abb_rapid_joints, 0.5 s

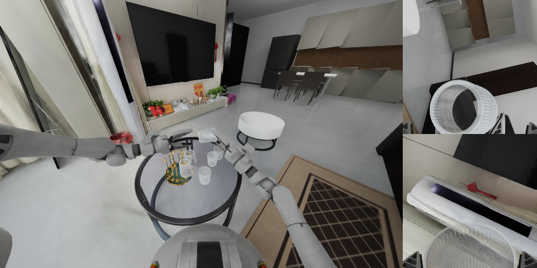R joints -58 -10 2 -102 76 -32 30, 584 -47 338, 72 62 31, 48 -11 -87, 84. L joints -54 65 145 -93 -143 20 -55, 554 88 345, 39 -92 -2, -21 -11 97, 97. Base. Camera 44 25 696, 84 0 -54, 0 -100 -1
T_ROB_R: MoveAbsJ [-58.4,-9.6,2.2,-102.2,76.1,-32.3,29.6], vmax, fine, tool0;
T_ROB_R: g_MoveTo 83.7;
T_ROB_L: MoveAbsJ [-54.0,64.7,145.0,-92.6,-143.1,20.0,-54.8], vmax, fine, tool0;
T_ROB_L: g_MoveTo 96.7;
Set_base [0.0,0.0,0.0];

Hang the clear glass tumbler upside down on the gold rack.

T_ROB_R: MoveAbsJ [-61.4,-4.3,1.0,-104.2,78.5,-30.8,28.4], vmax, fine, tool0;
T_ROB_R: g_MoveTo 69.9;
T_ROB_L: MoveAbsJ [-48.7,63.3,143.5,-92.1,-147.2,19.0,-59.4], vmax, fine, tool0;
T_ROB_L: g_MoveTo 98.2;
Set_base [-0.1,0.3,0.0];
